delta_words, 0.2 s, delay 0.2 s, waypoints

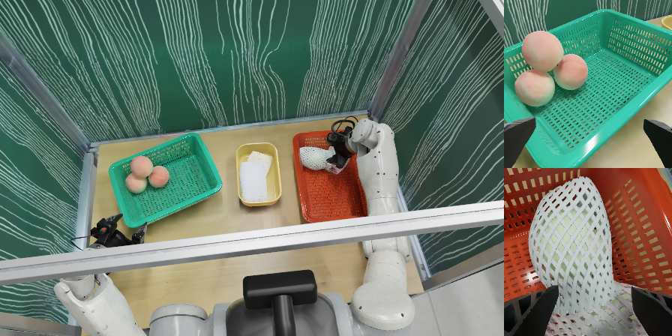R 262 1134 649, -31 90 29, 29 -20 93, 55. L -392 1054 368, 25 57 78, 95 2 -32, 80. Camera 1231, -2 89 46, 100 2 0

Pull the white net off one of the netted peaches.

R left 8 down 24 away 4 ccw 2 tipleft 2 close 1 L right 1 up 1 away 1 tipaway 0
